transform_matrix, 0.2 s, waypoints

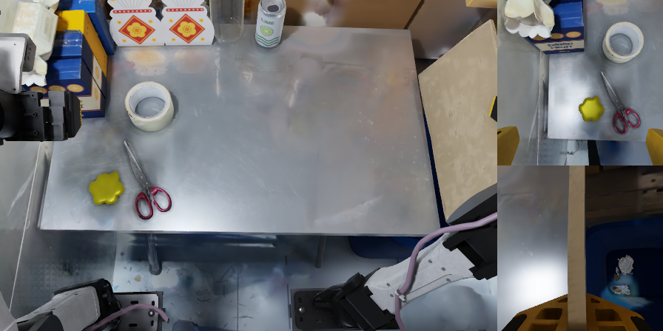R 341 -498 187, 54 21 -81, -2 -96 -27, 4. L 271 272 307, 48 0 -88, -1 -100 0, 88. Camera -6 -2 854, 33 -5 -94, -2 -100 5
right matrix: 0.840 -0.024 0.543 0.341 -0.164 -0.964 0.210 -0.498 0.518 -0.266 -0.813 0.187; gripper: 0.004
left matrix: 0.879 -0.013 0.477 0.271 -0.013 -1.000 -0.003 0.272 0.477 -0.004 -0.879 0.307; gripper: 0.088

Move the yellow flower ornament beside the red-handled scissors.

right matrix: 0.821 -0.023 0.571 0.344 -0.222 -0.933 0.282 -0.459 0.526 -0.358 -0.771 0.192; gripper: 0.000
left matrix: 0.879 -0.013 0.477 0.271 -0.013 -1.000 -0.002 0.272 0.477 -0.004 -0.879 0.307
